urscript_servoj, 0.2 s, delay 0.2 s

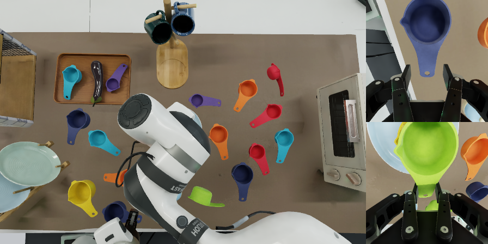R joints 26 29 20 -85 -11 95 44, 446 0 114, -20 -22 -95, 11 -97 20, 34. L joints -36 -36 -26 -163 -9 124 -123, 188 173 73, 2 15 -99, 97 -25 -2, 54. Camera 461 -5 753, 11 0 -99, 0 -100 0
servoj([0.4621, 0.5027, 0.3463, -1.4901, -0.1847, 1.6528, 0.7730]) # right
rq_move(156) # right
servoj([-0.6270, -0.6235, -0.4614, -2.8407, -0.1599, 2.1664, -2.1509]) # left
rq_move(98) # left

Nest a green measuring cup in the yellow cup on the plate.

servoj([0.4593, 0.5072, 0.3439, -1.5094, -0.1826, 1.6833, 0.7693]) # right
rq_move(255) # right
servoj([-0.6228, -0.6064, -0.4772, -2.8874, -0.1599, 2.2421, -2.1556]) # left
rq_move(100) # left
